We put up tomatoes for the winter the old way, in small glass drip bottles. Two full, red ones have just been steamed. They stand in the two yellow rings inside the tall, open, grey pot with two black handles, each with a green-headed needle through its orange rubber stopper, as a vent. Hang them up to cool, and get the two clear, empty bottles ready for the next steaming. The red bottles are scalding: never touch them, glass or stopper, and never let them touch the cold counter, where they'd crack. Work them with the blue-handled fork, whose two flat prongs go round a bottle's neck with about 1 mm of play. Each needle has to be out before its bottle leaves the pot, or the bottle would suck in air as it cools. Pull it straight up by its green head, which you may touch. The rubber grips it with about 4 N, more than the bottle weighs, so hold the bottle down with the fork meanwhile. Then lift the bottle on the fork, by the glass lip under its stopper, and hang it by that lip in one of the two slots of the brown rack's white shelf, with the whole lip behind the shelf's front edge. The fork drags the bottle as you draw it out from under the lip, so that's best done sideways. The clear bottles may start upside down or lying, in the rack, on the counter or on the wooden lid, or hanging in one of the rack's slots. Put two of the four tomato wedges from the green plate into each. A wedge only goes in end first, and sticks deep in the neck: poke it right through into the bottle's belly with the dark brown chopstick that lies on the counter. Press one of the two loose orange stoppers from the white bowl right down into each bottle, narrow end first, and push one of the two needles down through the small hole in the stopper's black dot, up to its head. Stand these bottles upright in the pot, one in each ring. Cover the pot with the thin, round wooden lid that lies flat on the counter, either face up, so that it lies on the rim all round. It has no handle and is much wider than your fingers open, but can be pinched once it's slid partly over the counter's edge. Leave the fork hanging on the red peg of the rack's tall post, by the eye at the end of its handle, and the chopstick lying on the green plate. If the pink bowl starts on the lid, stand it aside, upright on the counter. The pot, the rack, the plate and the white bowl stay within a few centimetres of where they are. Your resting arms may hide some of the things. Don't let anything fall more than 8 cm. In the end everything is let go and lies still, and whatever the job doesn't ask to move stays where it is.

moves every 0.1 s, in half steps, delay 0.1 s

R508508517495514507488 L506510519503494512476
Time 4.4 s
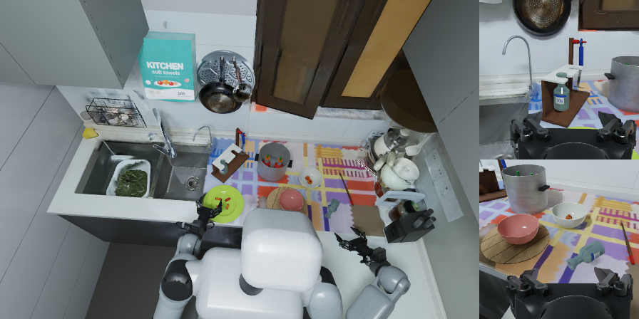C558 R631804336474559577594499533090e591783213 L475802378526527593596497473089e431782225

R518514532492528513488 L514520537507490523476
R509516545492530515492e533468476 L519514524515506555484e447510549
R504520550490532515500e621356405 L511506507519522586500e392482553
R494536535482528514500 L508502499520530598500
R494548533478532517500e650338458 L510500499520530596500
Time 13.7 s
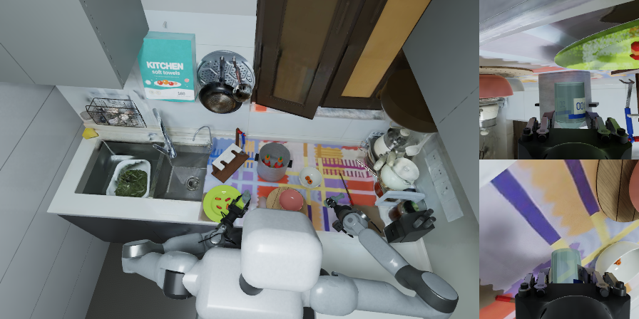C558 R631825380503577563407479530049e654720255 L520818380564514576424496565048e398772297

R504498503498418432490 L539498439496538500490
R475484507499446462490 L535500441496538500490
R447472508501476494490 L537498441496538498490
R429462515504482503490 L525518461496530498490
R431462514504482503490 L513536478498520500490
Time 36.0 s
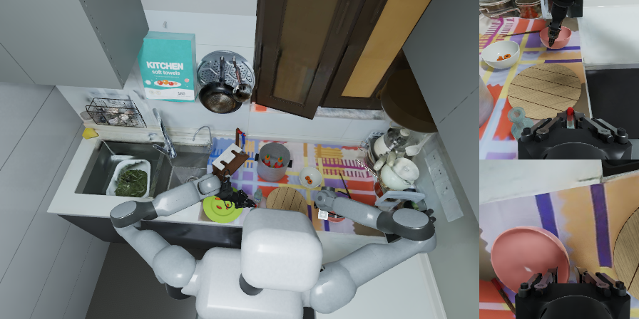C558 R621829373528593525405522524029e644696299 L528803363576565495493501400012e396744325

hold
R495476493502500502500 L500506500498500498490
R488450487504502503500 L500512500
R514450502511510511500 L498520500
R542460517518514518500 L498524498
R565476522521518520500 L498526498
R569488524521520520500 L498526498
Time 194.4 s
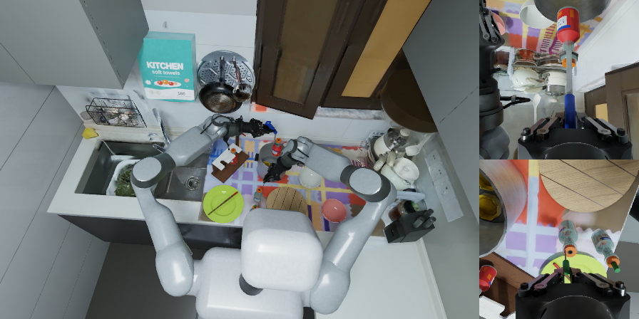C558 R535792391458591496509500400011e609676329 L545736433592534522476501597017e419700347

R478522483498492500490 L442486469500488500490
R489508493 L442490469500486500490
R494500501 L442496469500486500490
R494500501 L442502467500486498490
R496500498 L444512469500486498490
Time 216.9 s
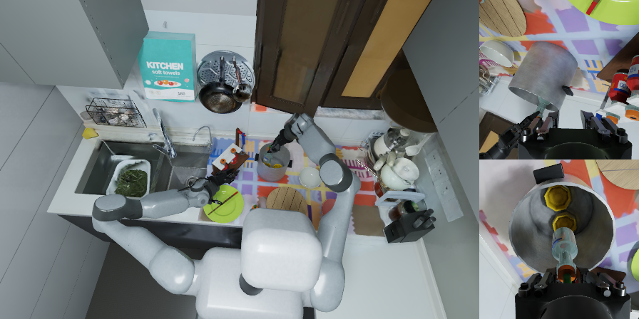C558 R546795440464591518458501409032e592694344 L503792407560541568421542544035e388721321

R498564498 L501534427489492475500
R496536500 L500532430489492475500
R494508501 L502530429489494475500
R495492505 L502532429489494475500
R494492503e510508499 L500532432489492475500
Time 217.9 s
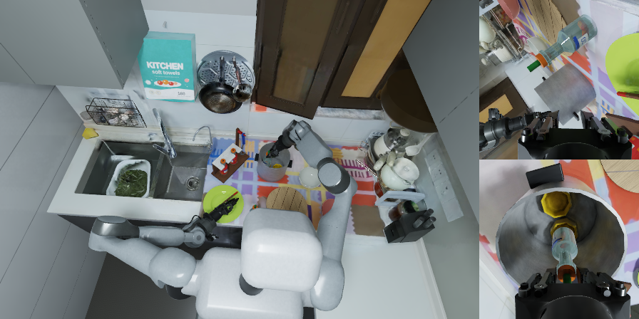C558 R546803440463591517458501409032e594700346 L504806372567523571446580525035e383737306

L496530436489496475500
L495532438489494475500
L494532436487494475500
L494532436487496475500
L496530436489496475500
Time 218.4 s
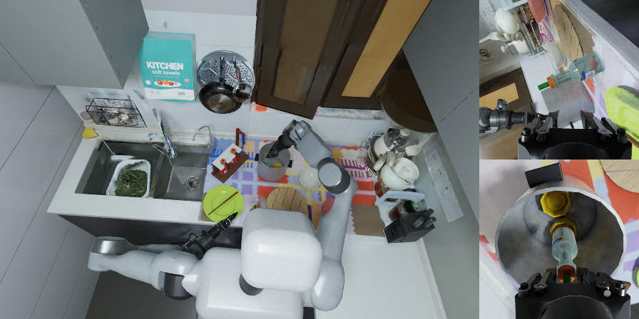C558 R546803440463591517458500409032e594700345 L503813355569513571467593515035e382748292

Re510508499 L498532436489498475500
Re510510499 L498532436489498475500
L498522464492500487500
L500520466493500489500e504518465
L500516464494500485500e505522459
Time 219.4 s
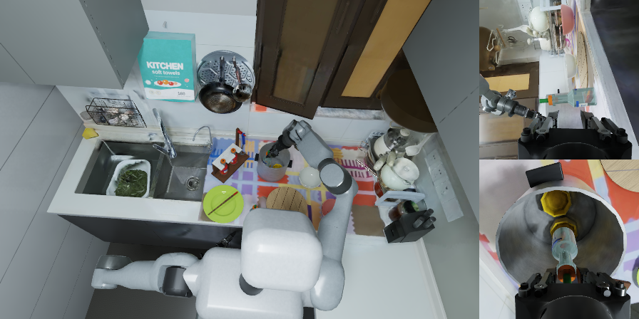C558 R546803440463591518458501409032e595701345 L503821335570502571494600503035e385758278

L500510484497500494500e504508465
L497506490498500496500
L501504492498500496500
L501504492498500496500
L501504490498500496500
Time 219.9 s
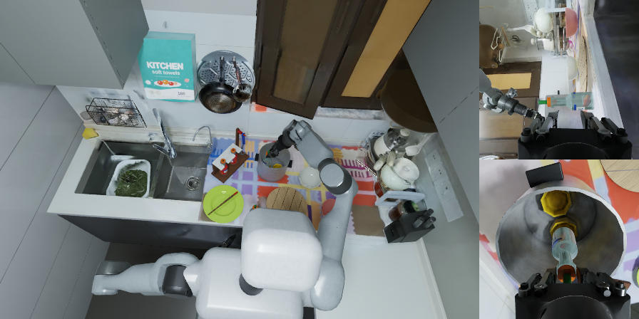C558 R546803440463591518458500409032e595702345 L503823332570501571498600501035e385760274

Re508508499 L501504490500500496500e503506473
Re508510499 L501504492e505506471
L498504498
hold
hold
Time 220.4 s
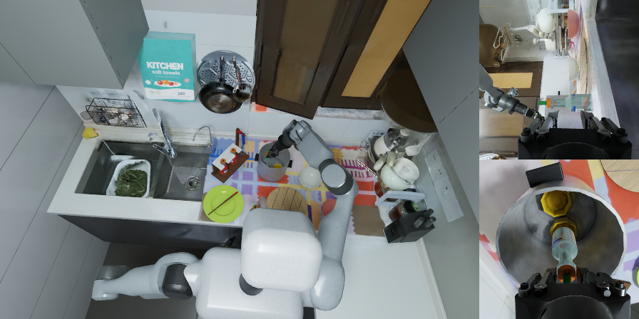C558 R546803440463591518458501409032e596703345 L503823330570500571500600501035e386761271

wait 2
R500506500
R500514500
R500516500
R498514500
R498512502
R496510502
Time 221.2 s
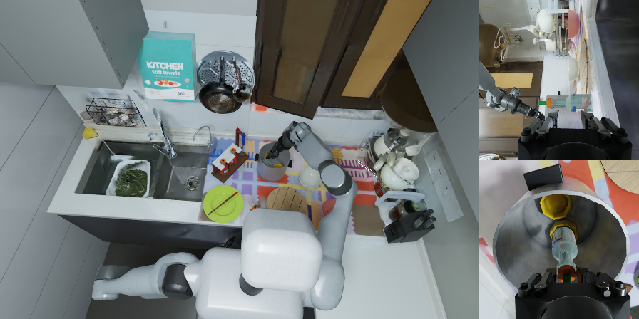C558 R546806440463591517458500409032e596704345 L503823330570500571500600501035e386761270

R496510500
R496510500
R496508500
R498508500
R500510500
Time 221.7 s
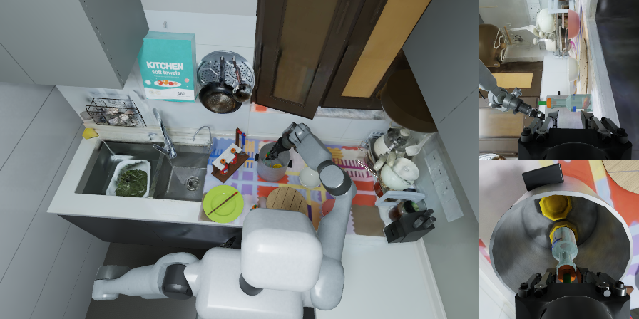C558 R546808440463591517458500409032e596706346 L503823330570500571500600501035e386761270

R500506502
R498504502
R498502502
R500500500
hold
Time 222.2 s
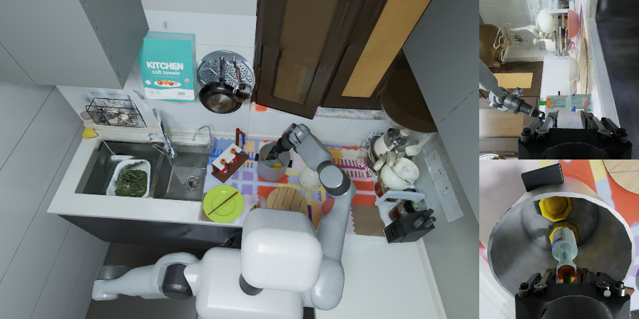C558 R546809440463591517458500409032e595707346 L503823330570500571500600501035e386761270

hold
R498504502
R498510502
R498512502
R500508500
R498508500
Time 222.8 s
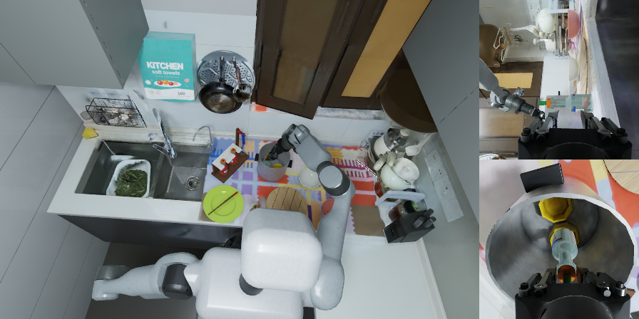C558 R546811440463591517458500409032e595707346 L503823330570500571500600501035e386761270

R498510502
R498512500
R498510500
R498506500500500498514
R498504500500500498511
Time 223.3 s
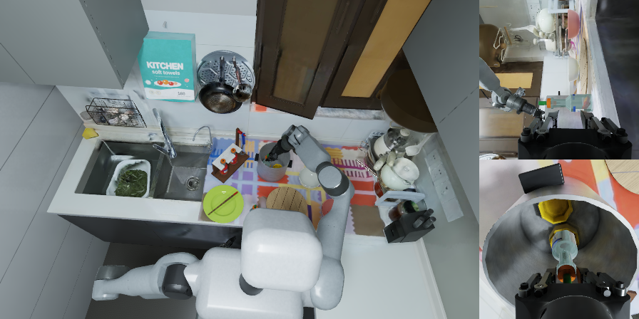C558 R546812440463591517458500409034e595708346 L503823330570500571500600501035e386761270

R498502500500500500508
hold
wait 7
R502474500
R502446500
R508414497500496498514
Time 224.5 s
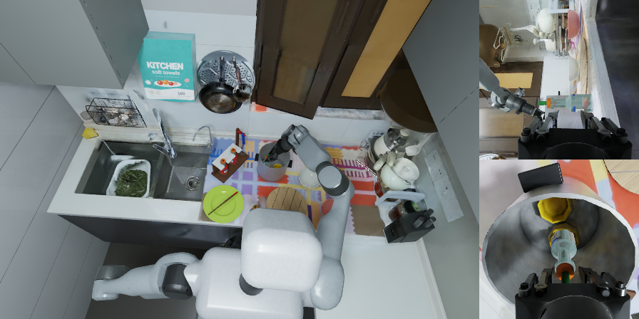C558 R546808440463591517458500409042e596705345 L503823330570500571500600501035e386761270

R515400492500492498514
R509424471502486496510
R498452452503482494500
R486478433499478494500
R484484431499478494500
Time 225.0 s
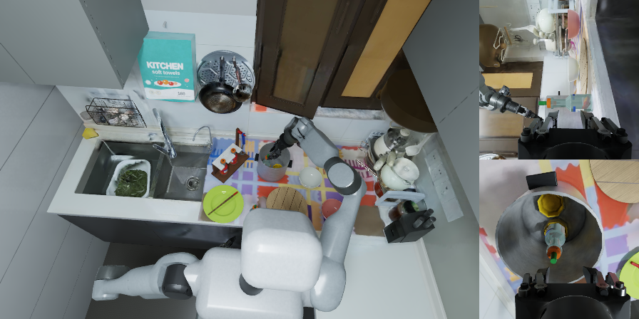C558 R546793431464593513470502405056e600693341 L503823330570500571500600501035e386761270

R483490429499478494500
R484490431502478496500
R486492431502478496500
R486494431499478494500
R484496431499478494500
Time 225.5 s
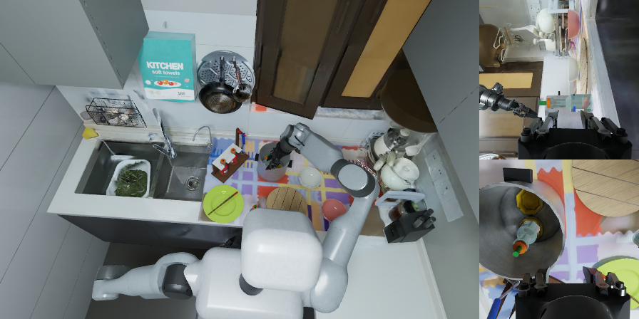C558 R542792414467594506489503401056e605684336 L503823330570500571500600501035e386761270

R481496430499478494500
R483498429499480494500
R484498431501478494500
R484498431501478494500e496464482
R481498430499478494500e492464485
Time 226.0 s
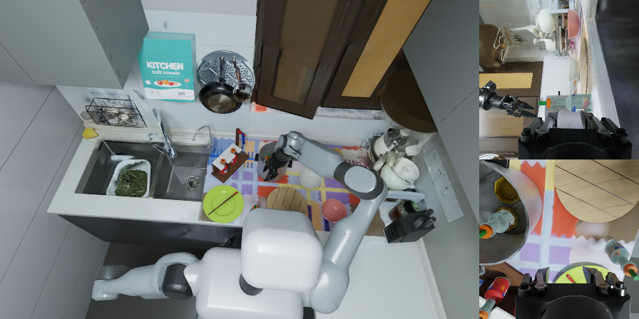C558 R537792396471596500508503400056e606678332 L503823330570500571500600501035e386761270

R483502429499478494500
R484504431499478494500
R484510431499478494500
R484512433501478494500
R489508457500486496500
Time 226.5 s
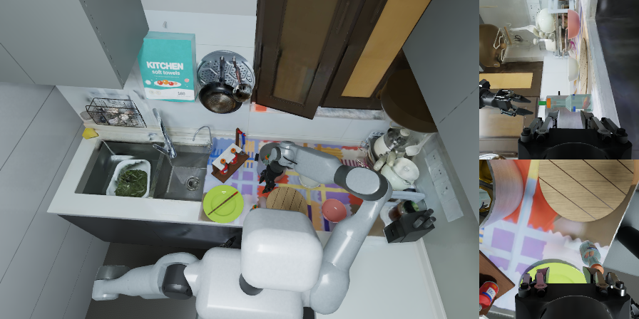C558 R533794380476597495527502404056e605673329 L503823330570500571500600501035e386761270

R489508463500488496500
R491512463500486496500
R489514459500486496500
R493508475502492498500
R495506478500492498500
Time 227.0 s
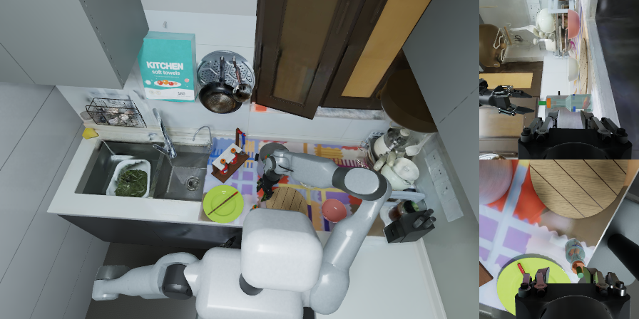C558 R531796372479597493536501407056e604671329 L503823330570500571500600501035e386761270

R496506480500492498500
R496506480500494498500
R496504482500494498500e488490499
R496504486e490490499
R499504488502496498500
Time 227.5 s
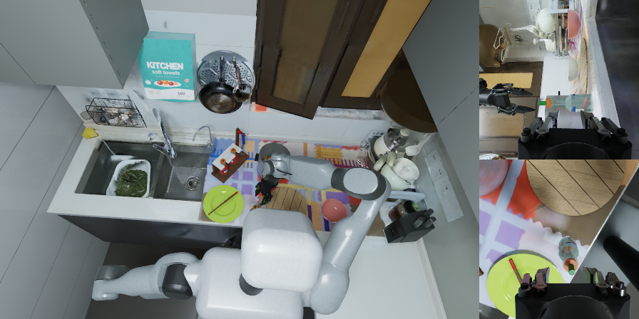C558 R530798368480598492540501408056e603671329 L503823330570500571500600501035e386761270

R499504488
R499502490500496498500
R499502490
R499502492
R499502494
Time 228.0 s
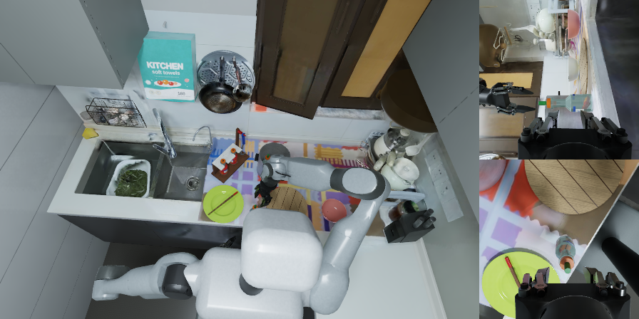C558 R529798366480598492542501409056e602670329 L503823330570500571500600501035e386761270

hold
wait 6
R496518498
R494538497500498500500
R493548491
R495544493
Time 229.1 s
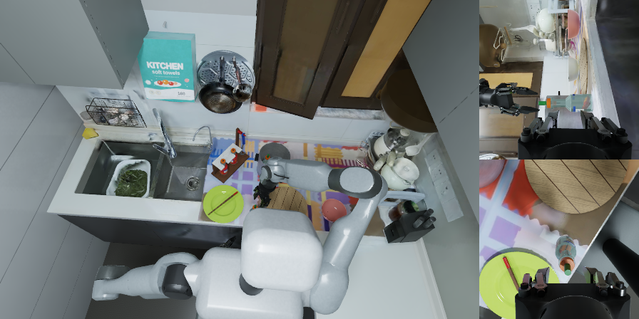C558 R528804365481598492543501410056e601672331 L503823330570500571500600501035e386761270

R495534495
R498528496
R498524496
R500522498
R500518498
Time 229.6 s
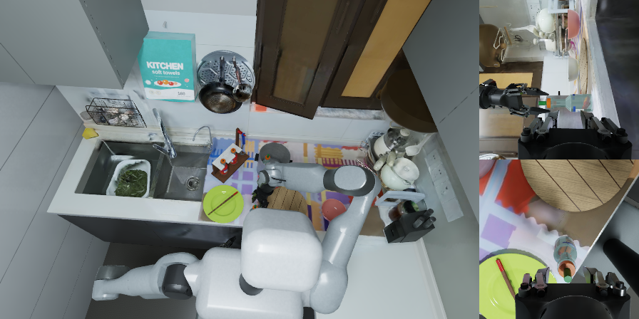C558 R527810364481598492543501410056e599676335 L503823330570500571500600501035e386761270

R500514498
R500512500e507516505
R502512500e509518505
R498510498
R498510498
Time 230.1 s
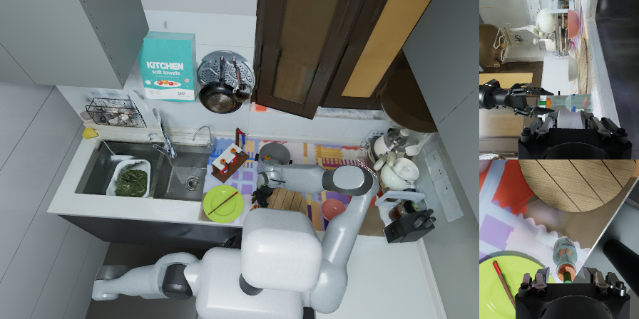C558 R527813364481598491543500410056e599679336 L503823330570500571500600501035e386761270

R498508500
R498504500500500500465
R498502502500500500465
R500500502500500500475
R500500502500500500489
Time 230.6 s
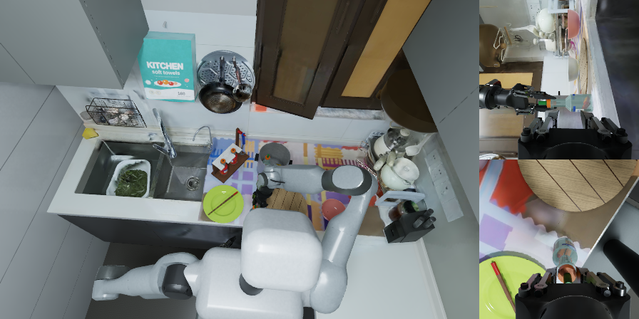C558 R527814364481598491543500410032e600679336 L503823330570500571500600501035e386761270

R500500502500500500489
R500500500500500500489
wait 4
R500470504500502500490
R503440506500504500490
R510418535502514502490
R523416558502522502490
R533416573502524502490
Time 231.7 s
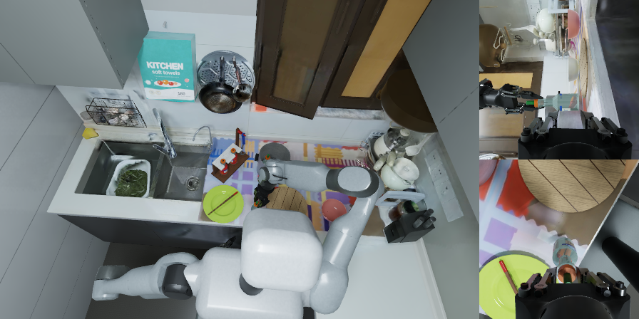C558 R529801368481598492535499407032e602674332 L503823330570500571500600501035e386761270

R533416575502524502490
R533416575504526500490
R533418575504524500490
R530424569502522502490
R530432565502522502490
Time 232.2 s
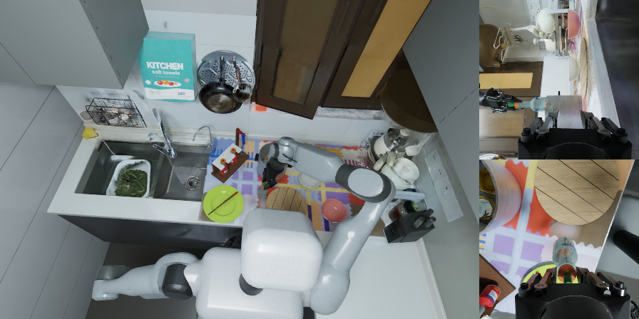C558 R537782385480598497516500401032e604668326 L503823330570500571500600501035e386761270

R529442559502520502490
R529450557502518500490e485484496
R531458559500516500490e480490502
R532462561500516500490
R532470565502516500490
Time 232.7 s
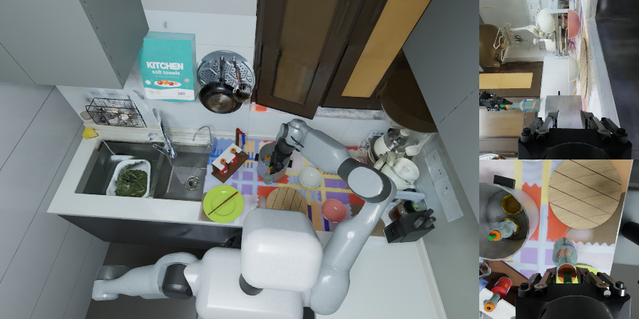C558 R545770399479598500500500400032e602666326 L503823330570500571500600501035e386761270

R532478565502516500490
R532488565500518500490
R532492565500518500490
R534500566500516500490
R534502566500516500490
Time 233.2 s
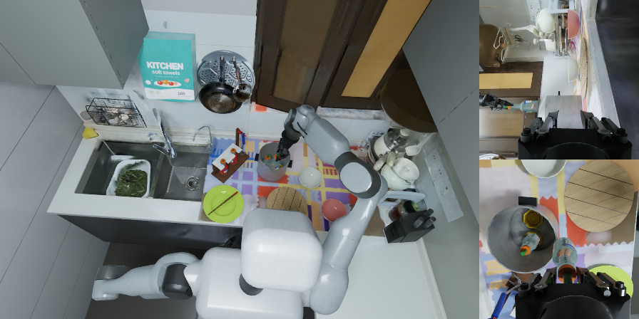C558 R553766415480598504486501401032e597670331 L503823330570500571500600501035e386761270

R534506566500516500490
R532508565500516500490
R532510567500516500490
R532510567500516500490
R524532549500514500490
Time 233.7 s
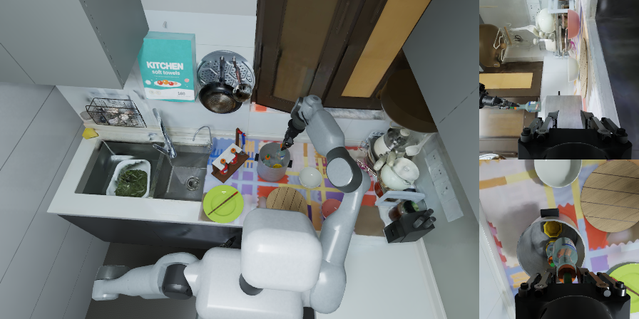C558 R562767431481598506472501404032e592679339 L503823330570500571500600501035e386761270

R514556535500512500490
R506572513500506502490
R502574504
R500574496
R500572496
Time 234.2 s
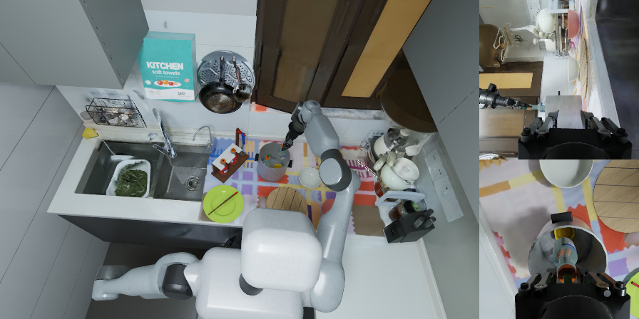C558 R564783436481598509467502406032e590689344 L503823330570500571500600501035e386761270

R498546496
R498538496
R498538502
R500544498
R500530498
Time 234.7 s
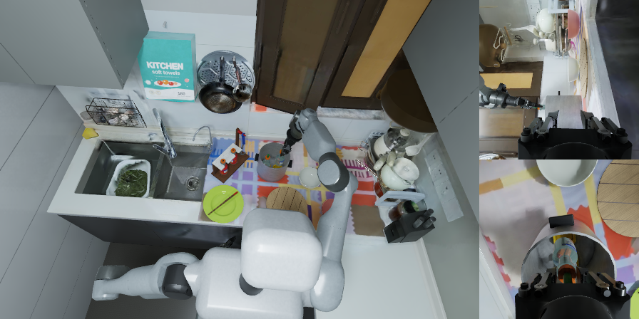C558 R564795436481598508467501406032e591694345 L503823330570500571500600501035e386761270

R498520500
R498518502
R498520500
R498516500
R498512500
